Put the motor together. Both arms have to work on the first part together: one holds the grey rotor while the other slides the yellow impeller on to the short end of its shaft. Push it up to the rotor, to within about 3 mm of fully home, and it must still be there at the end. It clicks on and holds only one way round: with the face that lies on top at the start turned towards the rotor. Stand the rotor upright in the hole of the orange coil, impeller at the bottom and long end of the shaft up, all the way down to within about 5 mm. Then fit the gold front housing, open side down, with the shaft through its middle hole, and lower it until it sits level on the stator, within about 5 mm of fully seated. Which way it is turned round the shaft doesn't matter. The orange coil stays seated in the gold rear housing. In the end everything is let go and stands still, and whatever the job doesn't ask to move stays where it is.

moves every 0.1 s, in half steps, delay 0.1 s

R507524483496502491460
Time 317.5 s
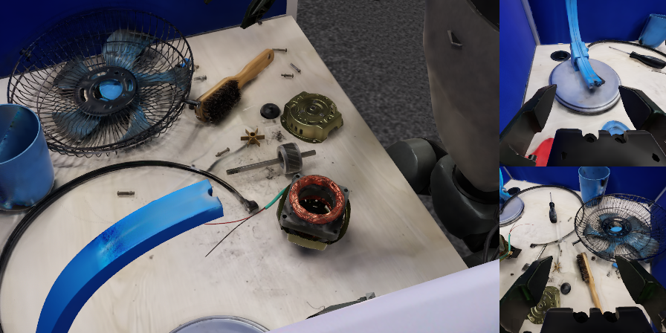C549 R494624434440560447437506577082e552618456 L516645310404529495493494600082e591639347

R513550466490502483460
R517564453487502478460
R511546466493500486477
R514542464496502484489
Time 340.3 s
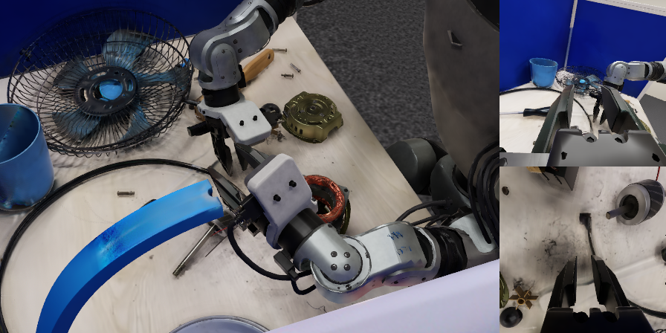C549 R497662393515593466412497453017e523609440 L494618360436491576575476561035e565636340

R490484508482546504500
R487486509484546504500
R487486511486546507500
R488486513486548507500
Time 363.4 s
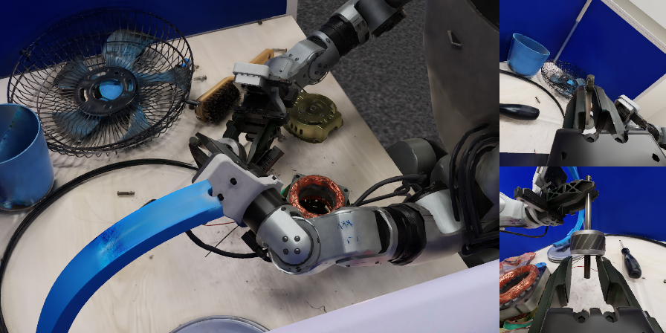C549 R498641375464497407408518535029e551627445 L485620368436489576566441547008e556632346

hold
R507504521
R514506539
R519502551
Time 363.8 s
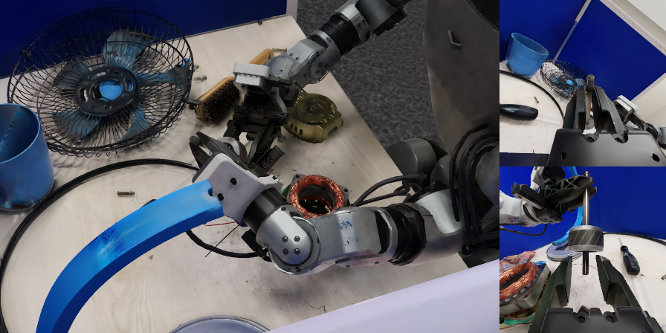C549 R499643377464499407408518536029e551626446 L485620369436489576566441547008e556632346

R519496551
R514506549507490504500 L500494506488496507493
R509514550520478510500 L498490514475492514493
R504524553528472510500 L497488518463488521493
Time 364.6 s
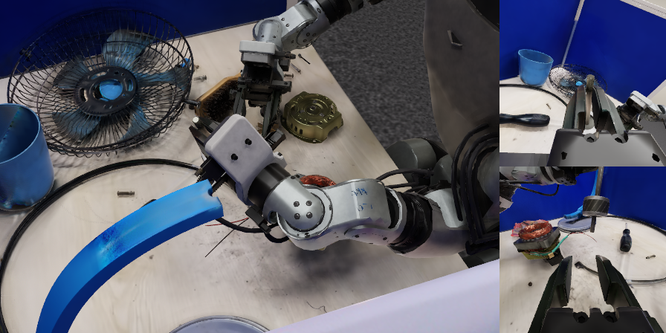C549 R504648396488521403401505514029e549617455 L485616373432498573569467564008e558633347

R505528557535470507500 L496488515461484523493
R505528559535472507500 L496488514461484523493
R506530562535472507500 L496488514463484523493
R506530562538470506500 L495490505474488518493
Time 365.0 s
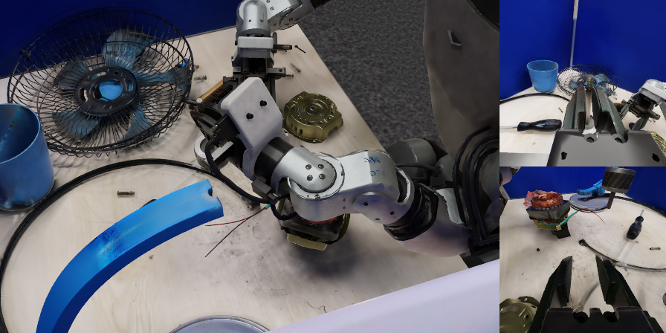C549 R504651404502538407400499497029e545614456 L485614376428504569568487572008e558634348

R506528564538470506500 L494494498487490511493
R506526562536474506500 L495498495495494505493
R506522555532478505500 L494498490496494501493
R504518547526482505500 L496496493498494501493
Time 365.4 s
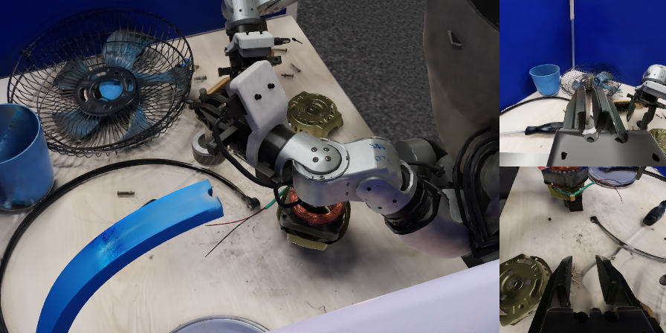C549 R506656414518558421403497476029e541610456 L486614378427505568568496573008e559634347

R504514540522486504500 L494498490498494501493
R503512536518488503500 L496496493497494503493
R500510531514492502500 L497498497
R499508527512494501500e485482500
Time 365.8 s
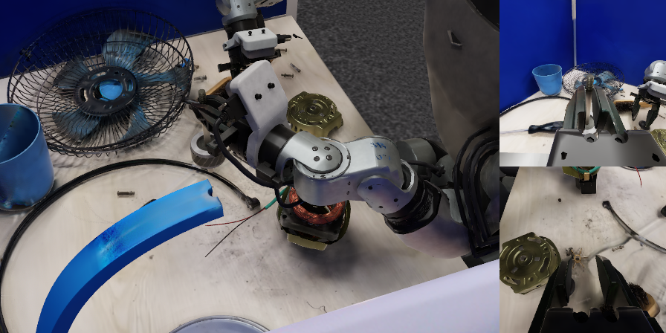C549 R506657419524566429406498467029e539609456 L485613377425506566566498575008e558634347

R500508525512494501500e485478500
R500506523508494500500
R501506521506496500500
R497502518
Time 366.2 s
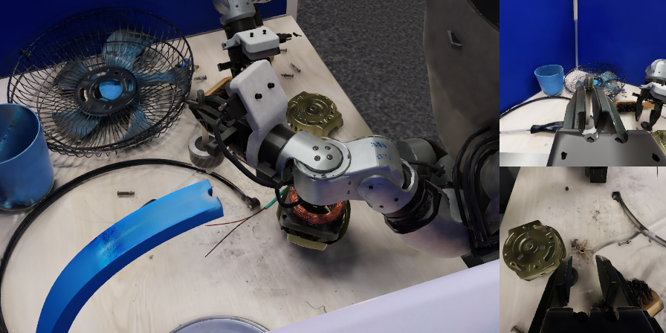C549 R507659422527570434408500462029e537607455 L485613377425506566566498575008e558634348

R497500512
R495498511
R493498511
R493498511
R494500509
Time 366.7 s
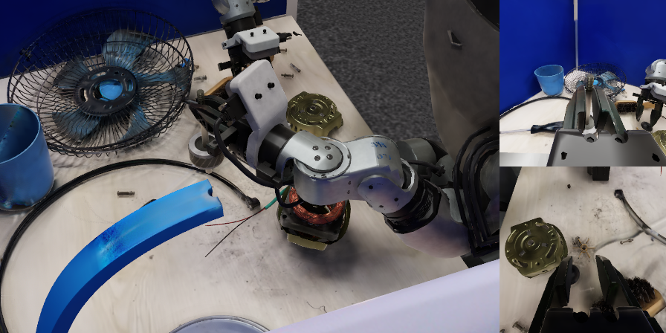C549 R507659422528571435408500460029e537607455 L485613377425506566566498575008e558634348

R496500507
R497498503
hold
hold
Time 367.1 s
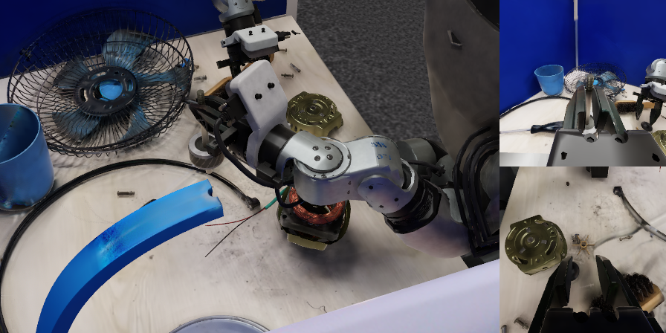C549 R507659423527571435408500462029e536607455 L485613377425506566566498575008e558634348

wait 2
R501512498
R501522496500498500500
R501526496502496501500
R504522501504494499500
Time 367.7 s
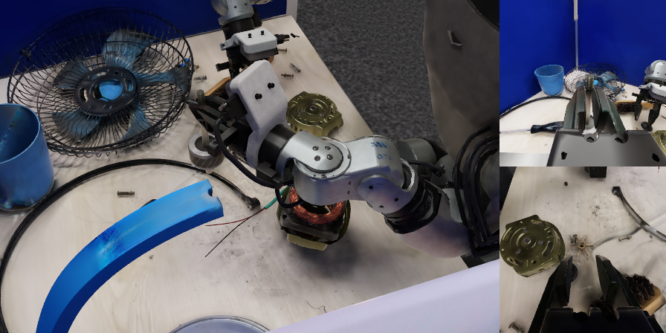C549 R506660423527570434408500462029e536608454 L485613377425506566566498575008e558634348

R506518500
R507518498
R507518496e489498493
R505514497e489494495
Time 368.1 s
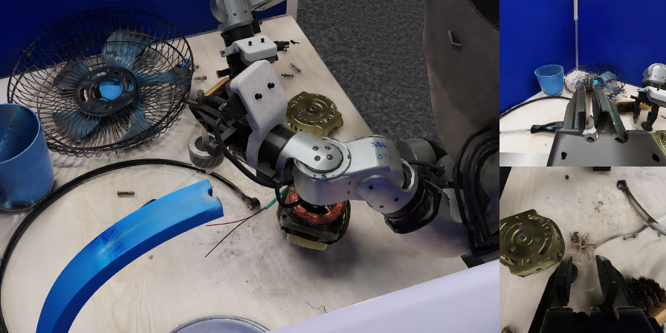C549 R507663422529572436409501459029e535609453 L485613377425506566566498575008e558634348

R505512495
R508514492
R504512493
R503508495
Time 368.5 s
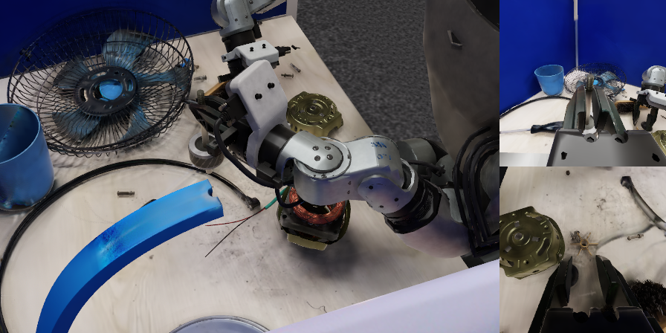C549 R507665421529571436409501460029e534609452 L485613377425506566566498575008e558634348

R505506497
R504504499500498500471
R502504501500498500471
R504504501500498500482
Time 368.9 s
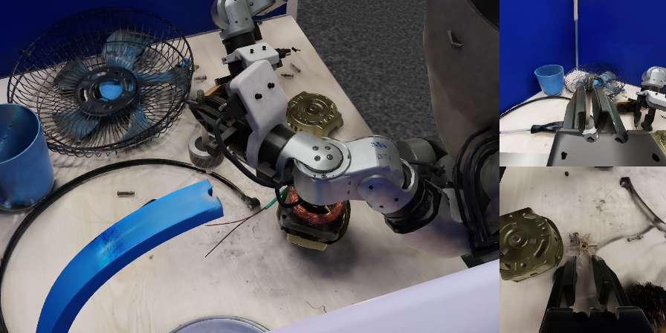C549 R507665421529571436409500459018e534609452 L485613377425506566566498575008e558634348

R504504501501498498482
R504504501502498499482
R502504501
hold
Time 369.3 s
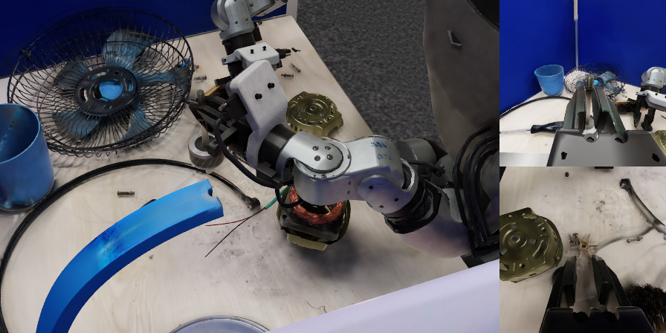C549 R507665421529571436409500459018e534610452 L485613377425506566566498575008e558634348

R503504503
R503504503
R501502502
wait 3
R498500501
R494496500
R480494490
R463494482498502499490
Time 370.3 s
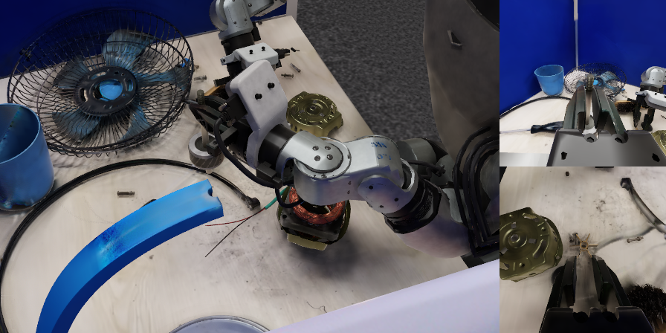C549 R507665421530571437409501458018e533610451 L485613377425506566566498575008e558634348

R469496463498510501490
R484496452499518502490
R505498437499520502490
R508496432498518501490
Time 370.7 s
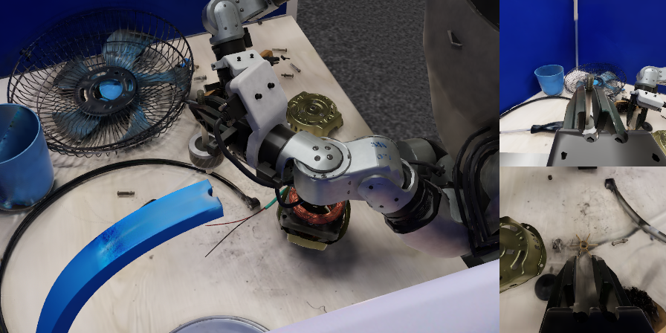C549 R503665415525572435406501465018e532610450 L485613377425506566566498575008e558634348

R508496440498514501490
R505496452498512501490
R504496462498512501490
R505496468498510501490
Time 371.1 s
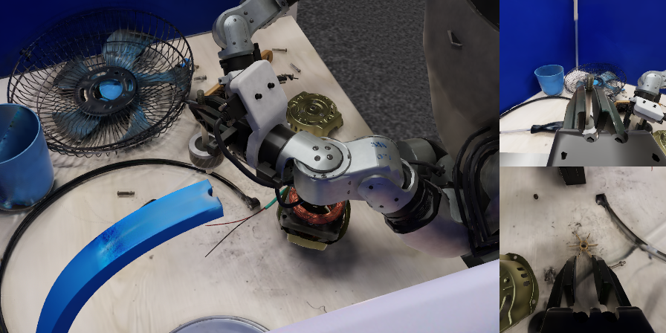C549 R504665406518572433403501474018e533608452 L485613377425506566566498575008e558634348

R503496474498508501490
R502496478498506499490
R503496480498506499490
R503496480498506499490
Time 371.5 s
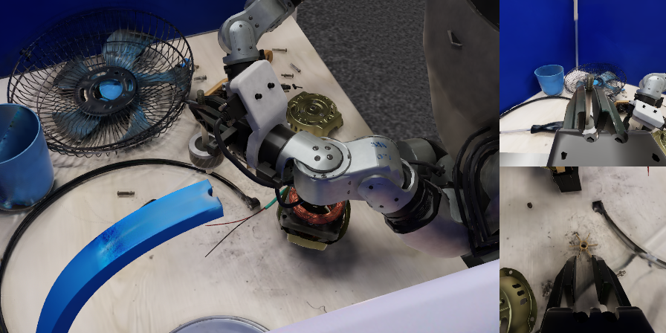C549 R505665403516572433403500478018e534608453 L485613377425506566566498575008e558634348

R503496482
R501498488
R503502490
R502502492
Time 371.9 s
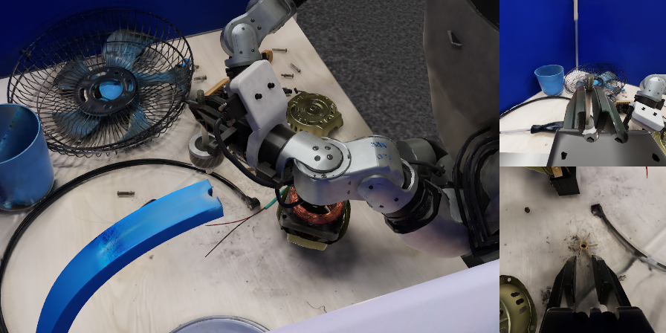C549 R505665401514572432402500479018e534608453 L485613377425506566566498575008e558634348

R502502494
R501500498498502499514
R501500498498502499511
R501498496498502499508
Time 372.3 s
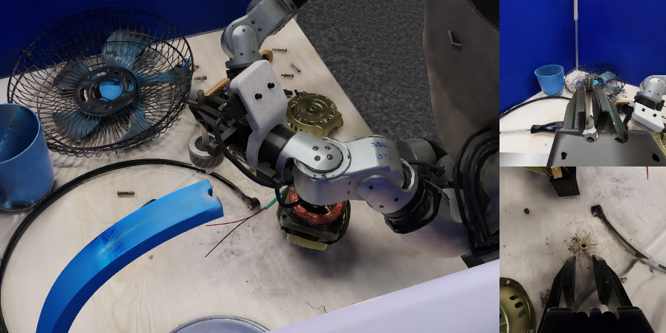C549 R505666401514573433402501480024e534608452 L485613377425506566566498575008e558634348

R494492490
R496492493
R496492493
R497494495
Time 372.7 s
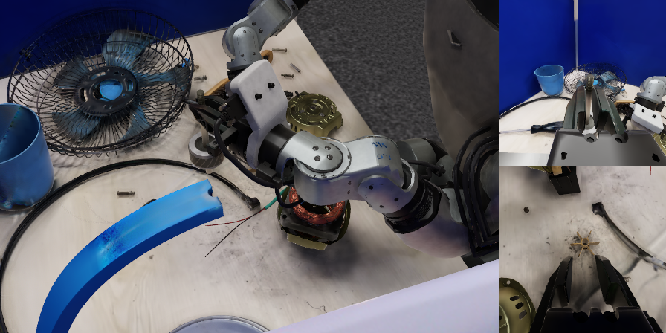C549 R505666401514572432402501481028e534609452 L485613377425506566566498575008e558634348

R499496498
R499496498
hold
hold
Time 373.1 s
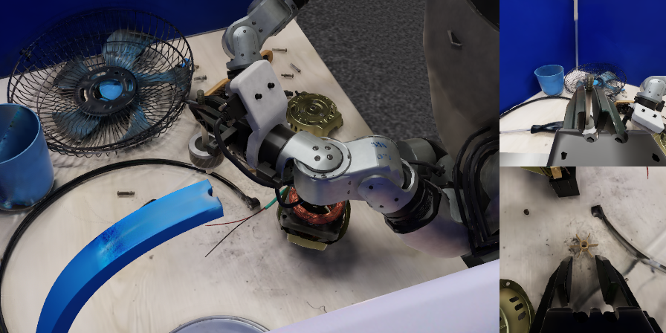C549 R505666400514572432402500480028e534610452 L485613377425506566566498575008e558634348

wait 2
R501502498485496496500
R501504498471490492500
R499508502465490491500
R500510506469492492500
R498506506481496495500
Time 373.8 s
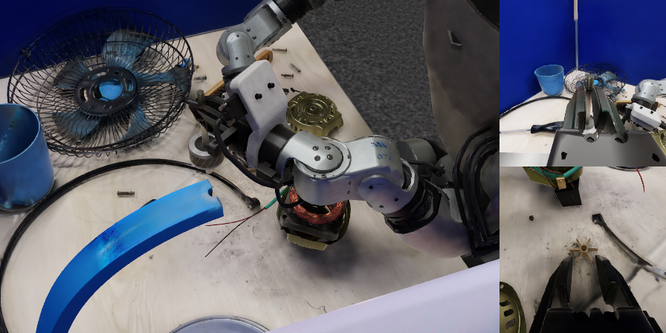C549 R505666398520559422403501475028e534614449 L485613377425506566566498575008e558634348

R498504508494498498500
R500504506500500500472
R504504501501500498472
R504504501501500498482
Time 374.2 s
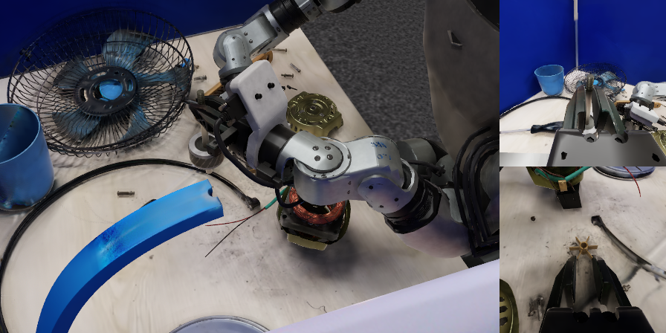C549 R505667399522554419403500474019e533616446 L485613377425506566566498575008e558634348

R504504501501500498482
R504504501501500498482
R504504501
R504504501
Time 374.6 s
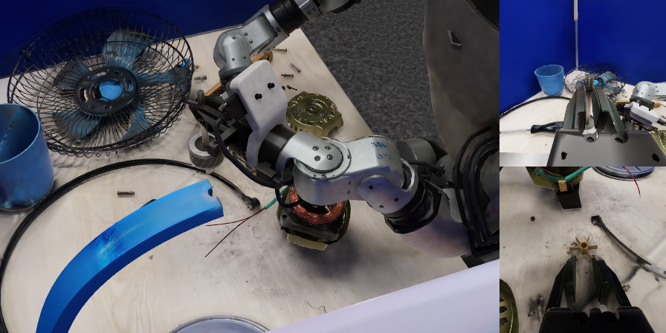C549 R505667399522554418403500474019e533617446 L485613377425506566566498575008e558634348

R504502501
R502502501
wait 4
R489482489502512499490
R475462477502526499490
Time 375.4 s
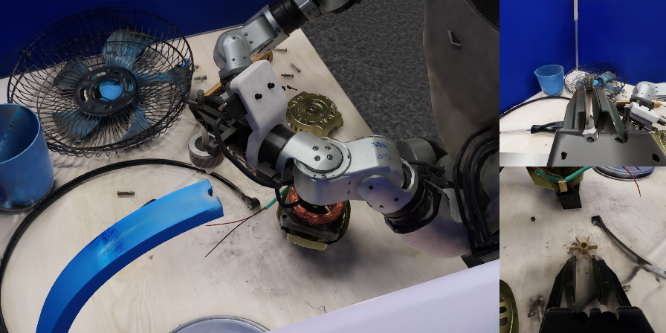C549 R505667399521554419403501475018e533616446 L485613377425506566566498575008e558634348

R464446463498534499490
R456438455495536503490
R451436458495538503490
R452436462497538503490
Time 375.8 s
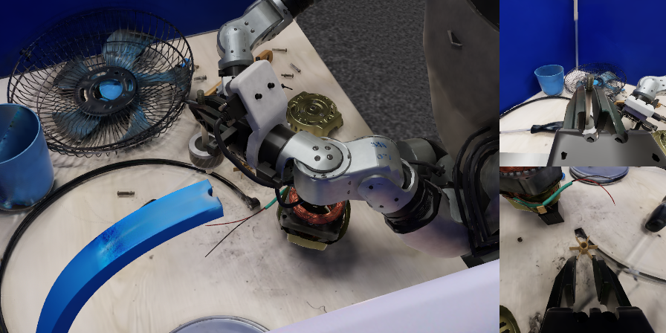C549 R500660394507556418400503494018e534611451 L485613377425506566566498575008e558634348

R452436464497538503490
R450434464497538505490
R466452474497524505490
R481470487497512505490
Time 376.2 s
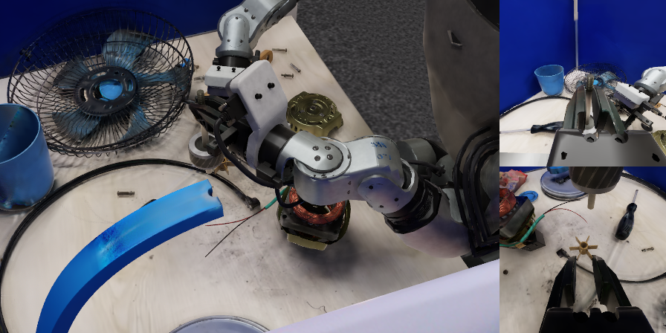C549 R493652389489557419401502515018e533607452 L485613377425506566566498575008e558634348

R487480494497504505490
R487480494494502507490
R488482497495502505490
R489482495494500507490
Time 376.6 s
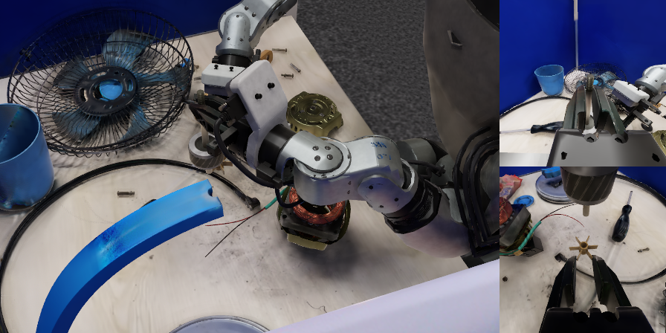C549 R492650388486557419402502518018e532607452 L485613377425506566566498575008e558634348

R490488497
R494492498
R496496501
hold
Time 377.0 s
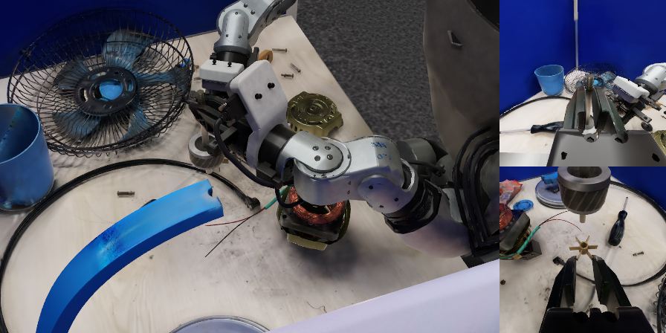C549 R491649388485555418402501519018e532607452 L485613377425506566566498575008e558634348

hold
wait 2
R497502489
R496504476501502498490
R496510470
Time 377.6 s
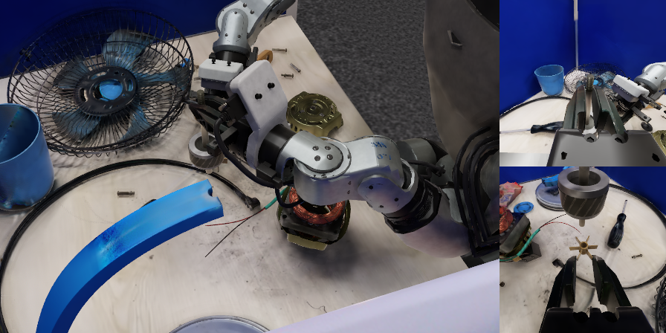C549 R491648386485553417402500518018e532607451 L485613377425506566566498575008e558634348

R499514475
R499512481
R500510485
R500508485
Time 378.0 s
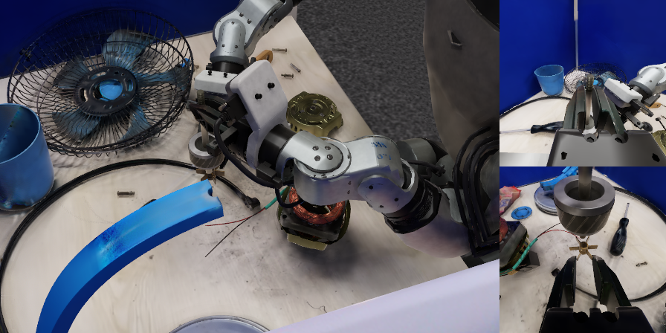C549 R490649382485554417402501519018e530609449 L485613377425506566566498575008e558634348

R500506485
R501506490
R501502496
R501494498
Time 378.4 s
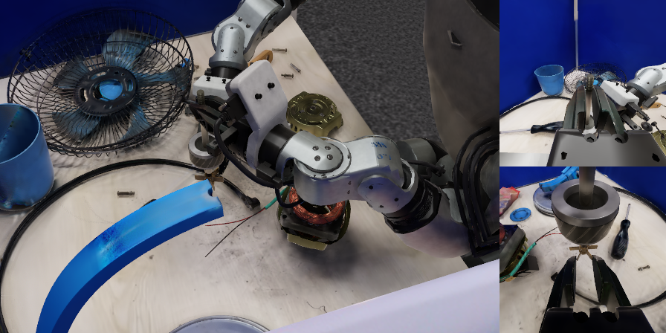C549 R490649380485554418402502519018e529609447 L485613377425506566566498575008e558634348

R502494499
R503496497
R503496495
R503498497
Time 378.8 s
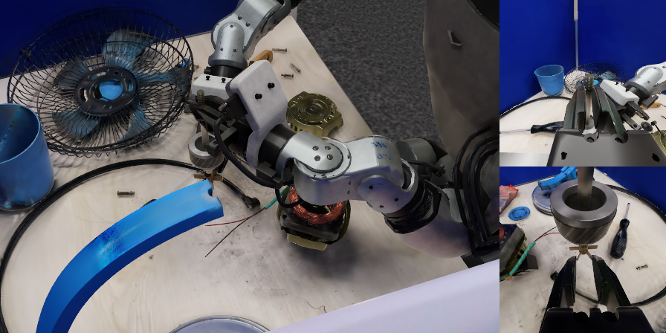C549 R490649380485555418402501519018e529609447 L485613377425506566566498575008e558634348

R503498497
R503498497
R503498497
R503498497
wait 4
R500498500
R500496500
R500494500
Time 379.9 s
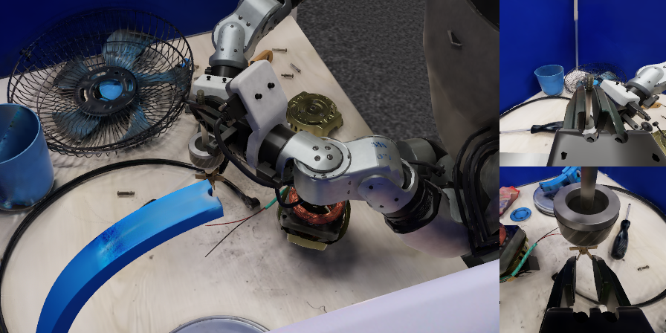C549 R490648379485555418402501519018e529609447 L485613377425506566566498575008e558634348

R499494502
R499494502
R499494502
R498494499
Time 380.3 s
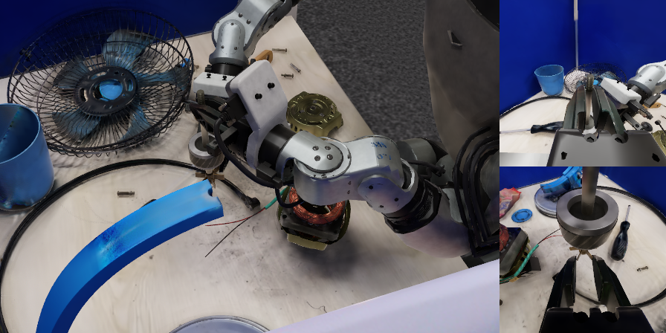C549 R490647379485555418402501519018e528608447 L485613377425506566566498575008e558634348

R498494501
R499490502
R499486502
R500488500
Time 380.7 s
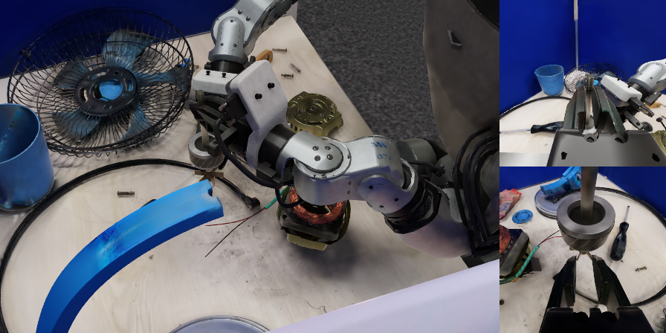C549 R490646380485555418402501519018e528608448 L485613377425506566566498575008e558634348

R500490500
R500488500
R500486500
R500484500
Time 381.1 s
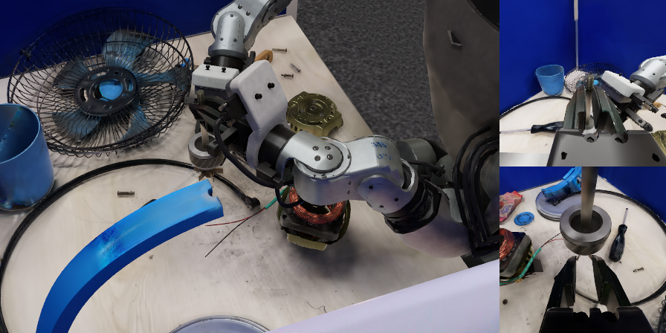C549 R490644379485555418402501519018e528607448 L485613377425506566566498575008e558634348

R500484500
R499486502
R499486502
R500484500
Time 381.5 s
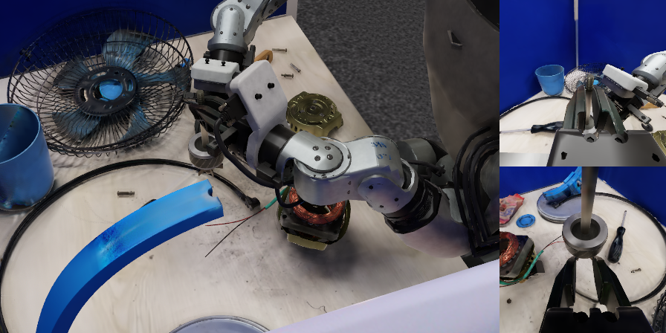C549 R490642380485556418402502519018e528605448 L485613377425506566566498575008e558634348

R498482499
R499486498
R499488498
R499494498
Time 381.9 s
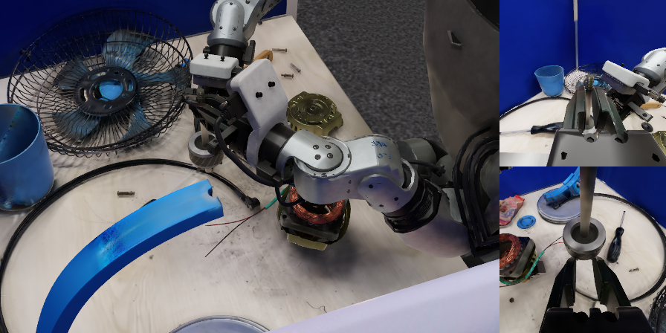C549 R490640380484556419402502520018e527605449 L485613377425505566566499575007e558634348

R499494498
R498494499
R499494498
R499494498
R499494498
R500500500500500500490
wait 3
R500500500500500500518
R500502500500500500518
R500504500500500500514
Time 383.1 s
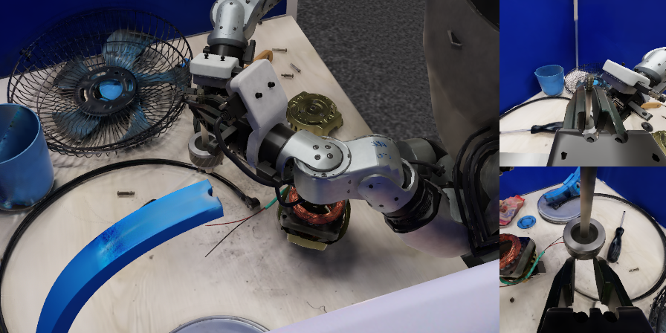C549 R490640380484556418402501520027e528604449 L485614377425506565565498576008e558634348

R501510502 L502494501
R505516520 L502494501
R506520533 L500494500
R507522537 L500494500
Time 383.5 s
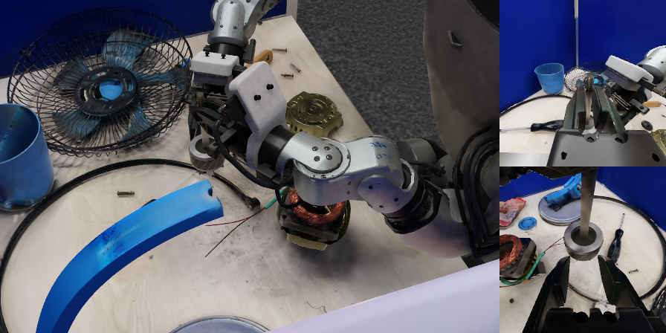C549 R490640381485555418402501519035e528604449 L485614377425507565565498576008e559634348

R507516529 L500496500
R505516528
R503516526
R504514522
